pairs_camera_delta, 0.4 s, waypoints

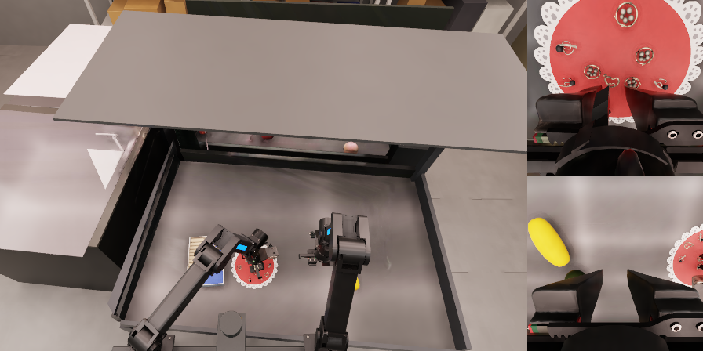R 211 336 1173, -2 59 81, -100 -2 -2, 29. L -26 383 1340, 18 52 84, -26 -80 55, 28. Camera 1344, 2 -57 -82

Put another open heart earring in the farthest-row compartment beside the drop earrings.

R: position x=+0 y=+0 z=+0 rotation rx=+0.0 ry=-0.1 rz=+0.0 grip=+1 | L: position x=-4 y=+10 z=+9 rotation rx=-0.4 ry=-0.5 rz=-0.1 grip=+1
